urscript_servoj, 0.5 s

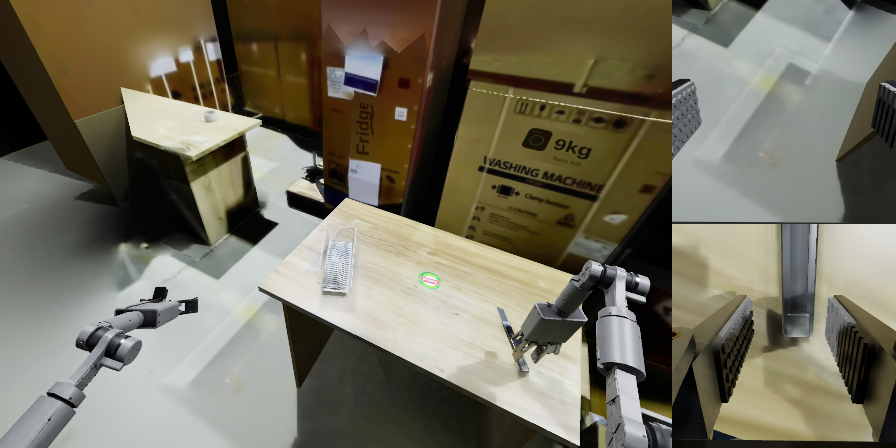R joints -78 95 133 -84 5 98 -24, 481 -494 44, 0 1 -100, -6 -100 -1, 39. L joints 75 103 -94 -78 9 42 -19, 607 436 98, 74 -1 -67, -1 -100 1, 81. Torso joints 232. Base. Camera 57 1 838, 77 0 -64, 1 -100 0
servoj([-1.3632, 1.6631, 2.3222, -1.4621, 0.0929, 1.7076, -0.4114]) # right
rq_move(133) # right
servoj([1.3030, 1.7991, -1.6340, -1.3685, 0.1503, 0.7413, -0.3286]) # left
rq_move(0) # left
set_torso([0.232])
set_base([0.000, 0.000, 0.0000])

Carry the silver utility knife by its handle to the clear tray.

servoj([-1.3638, 1.6583, 2.3190, -1.4305, 0.0966, 1.6807, -0.4197]) # right
rq_move(128) # right
set_base([0.000, 0.000, -0.0004])
